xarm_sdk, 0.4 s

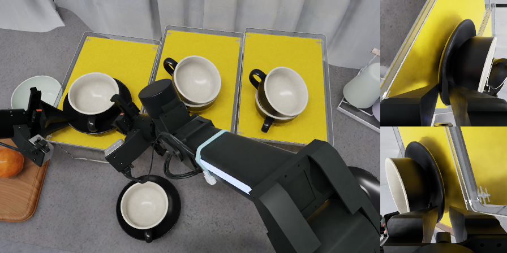R 440 152 160, 33 76 -57, -38 -45 -81, 17. L 454 261 168, 33 -76 -56, 31 -47 82, 13. Camera 149 -9 752, 43 1 -90, -2 -100 -2
right.set_servo_cartesian([439.6, 152.2, 159.6, -124.9, 8.0, -29.0])
right.set_gripper_position(162)
left.set_servo_cartesian([453.8, 260.7, 167.9, 124.3, 4.5, 26.9])
left.set_gripper_position(121)

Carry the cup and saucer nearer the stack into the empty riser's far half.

right.set_servo_cartesian([443.4, 150.6, 157.6, -128.5, 8.2, -31.6])
right.set_gripper_position(123)
left.set_servo_cartesian([446.4, 258.1, 158.3, 128.4, 8.3, 27.8])
